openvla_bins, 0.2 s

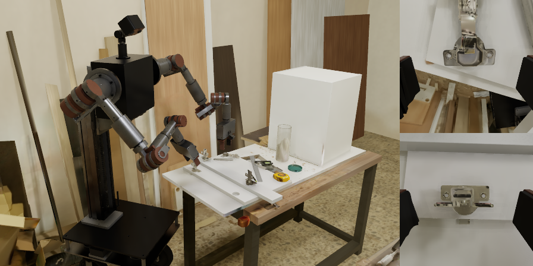R -37 144 1953, 40 69 60, 64 27 -72, 72. L 148 71 2156, 0 94 34, -53 29 -80, 71. Camera 887, 0 -94 -34

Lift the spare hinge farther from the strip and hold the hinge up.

129 118 125 128 128 128 255 128 128 128 128 128 128 255
